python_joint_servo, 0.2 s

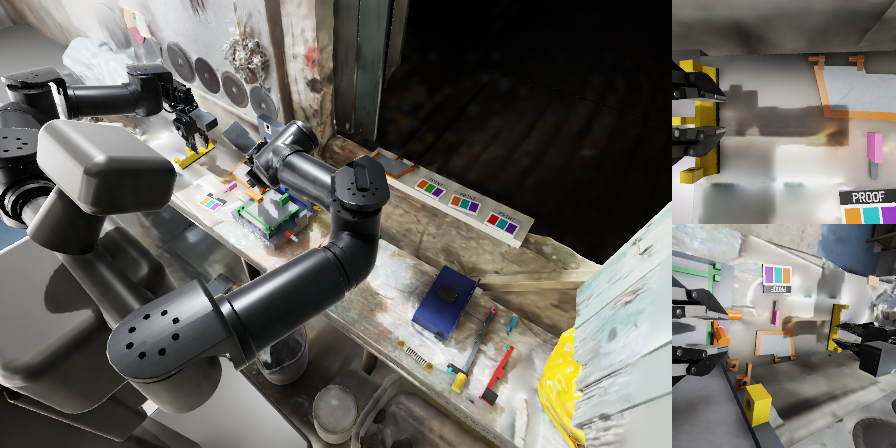R joints -88 -13 94 -97 -68 44 5, 431 181 134, 19 64 -75, 97 -1 24, 28. L joints -74 74 -89 -82 0 11 -72, 451 515 54, 3 0 -100, -100 -5 -3, 28. Camera 12 -461 824, 48 41 -77, 65 -76 0
right.servo_j([-1.536, -0.227, 1.639, -1.698, -1.190, 0.775, 0.086])
right.gripper.move(0.028)
left.servo_j([-1.297, 1.300, -1.558, -1.437, 0.007, 0.190, -1.265])
left.gripper.move(0.028)

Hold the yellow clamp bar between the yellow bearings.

right.gripper.move(0.029)
left.servo_j([-1.270, 1.300, -1.536, -1.358, -0.105, 0.186, -1.304])
left.gripper.move(0.029)
